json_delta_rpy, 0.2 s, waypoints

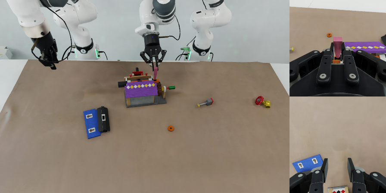R 442 -412 253, 0 0 -100, -100 2 0, 39. L 409 47 202, 86 12 -50, 13 -99 -1, 18. Camera 1073 -34 853, -60 3 -80, 2 100 3

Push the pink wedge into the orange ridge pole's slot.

{"right": {"position": {"x": 0.0, "y": -0.1, "z": -0.1}, "grip": 0.43}, "left": {"position": {"x": 0.0, "y": 1.0, "z": -6.2}, "rotation": {"roll": 0.0, "pitch": -0.1, "yaw": 0.0}, "grip": 0.00}}
